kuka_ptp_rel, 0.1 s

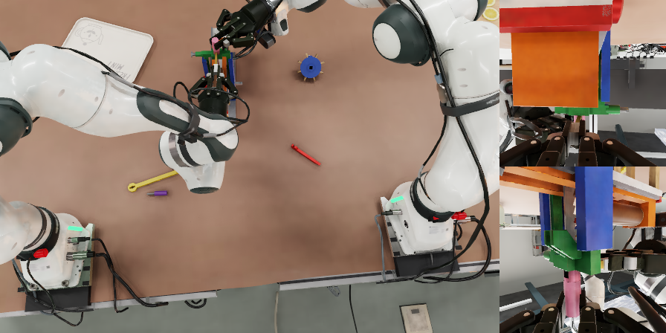R joints 27 44 0 -89 85 85 46, 446 16 264, -56 83 -2, -83 -56 0, 19. L joints -48 23 -27 -132 113 96 29, 381 24 227, 99 -12 -9, 12 99 1, 12. Camera -210 -24 1088, 33 -2 -94, -9 -100 -1

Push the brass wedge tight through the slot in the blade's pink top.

R: PTP_REL {A1 0.04, A2 0.72, A3 -0.04, A4 1.23, A5 -0.28, A6 -0.57, A7 0.78}
R: GRIP(0.0)
L: PTP_REL {A1 0.06, A2 0.07, A3 0.03, A4 0.09, A5 0.09, A6 0.05, A7 0.02}
L: GRIP(0.4)
